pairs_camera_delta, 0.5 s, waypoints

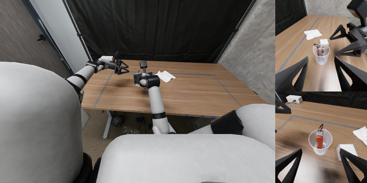R 27 -108 658, -21 -25 95, 97 -16 17, 89. L -77 -171 658, 93 15 34, 14 71 -69, 62. Base. Camera 513, 1 -70 -72

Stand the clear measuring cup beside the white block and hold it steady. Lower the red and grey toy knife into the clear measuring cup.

R: position x=+2 y=-6 z=-13 rotation rx=-1.7 ry=+0.5 rz=-0.5 grip=+1 | L: position x=+0 y=+0 z=+0 grip=+1 | base forward=+0 left=+0 turn_left=+0.0
